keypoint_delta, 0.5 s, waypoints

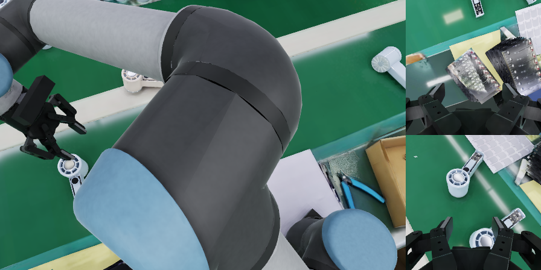R -286 630 269, 48 86 -18, -22 -8 -97, 57. L -299 456 -38, 2 100 0, 100 -2 3, 85. Camera 767, 0 91 41, 100 0 0

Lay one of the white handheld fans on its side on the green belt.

R413562468562452535529487486 L500500500
